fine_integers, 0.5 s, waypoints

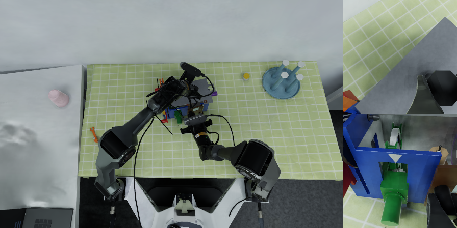R 310 -41 68, 83 26 -49, 30 -96 0, 16. L 394 -34 188, 42 -28 -86, -55 -83 0, 34. Camera -4 -1 999, 33 5 -94, 0 -100 -6
31003,-4058,6788,-25639,-3867,-14909,1581,39441,-3398,18803,27709,-8386,7462,3380

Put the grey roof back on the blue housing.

31176,-4002,6632,-25902,-3584,-14869,0,39379,-2743,17886,27724,-8411,7431,2236
